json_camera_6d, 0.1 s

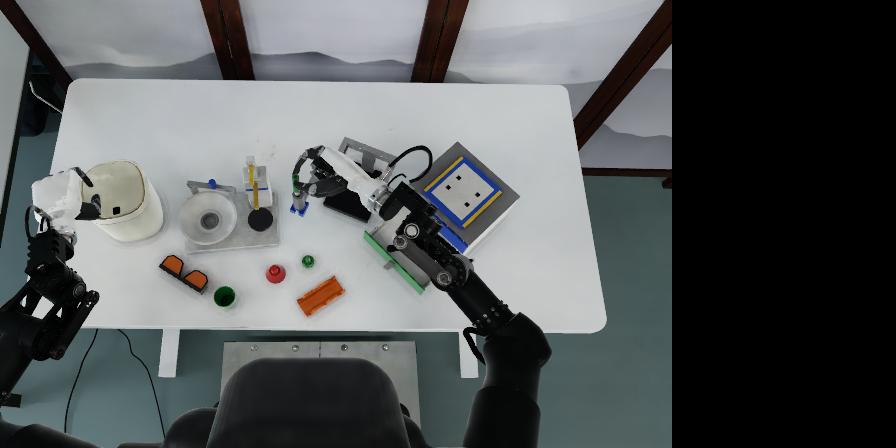R -77 -83 1017, -99 10 -6, -12 -94 33, 11, tips -54 129 175, -62 168 193, -61 125 142, -81 131 131, -100 135 121. L -465 -65 1069, 32 -23 92, -40 -91 -9, 15, tips 44 114 194, 51 159 205, 49 121 147, 71 121 140, 92 120 134. Camera 1165, 1 -36 -93
{"right": {"position": [-0.077, -0.083, 1.017], "rotation": [0.019, -0.338, -0.941, -0.117, -0.935, 0.334], "gripper": 0.011, "thumb": [-0.054, 0.129, 0.175], "index": [-0.062, 0.168, 0.193], "middle": [-0.061, 0.125, 0.142], "ring": [-0.081, 0.131, 0.131], "little": [-0.100, 0.135, 0.121]}, "left": {"position": [-0.465, -0.065, 1.069], "rotation": [-0.858, 0.337, 0.388, -0.400, -0.912, -0.092], "gripper": 0.015, "thumb": [0.044, 0.114, 0.194], "index": [0.051, 0.159, 0.205], "middle": [0.049, 0.121, 0.147], "ring": [0.071, 0.121, 0.140], "little": [0.092, 0.120, 0.134]}}

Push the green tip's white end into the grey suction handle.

{"right": {"position": [-0.077, -0.080, 1.023], "rotation": [0.017, -0.341, -0.940, -0.116, -0.934, 0.337], "gripper": 0.000, "thumb": [-0.054, 0.129, 0.175], "index": [-0.062, 0.167, 0.193], "middle": [-0.061, 0.125, 0.142], "ring": [-0.081, 0.131, 0.131], "little": [-0.100, 0.135, 0.121]}, "left": {"position": [-0.465, -0.065, 1.069], "rotation": [-0.858, 0.337, 0.387, -0.400, -0.912, -0.092], "gripper": 0.014, "thumb": [0.044, 0.113, 0.194], "index": [0.051, 0.159, 0.205], "middle": [0.049, 0.121, 0.147], "ring": [0.071, 0.121, 0.140], "little": [0.092, 0.120, 0.134]}}
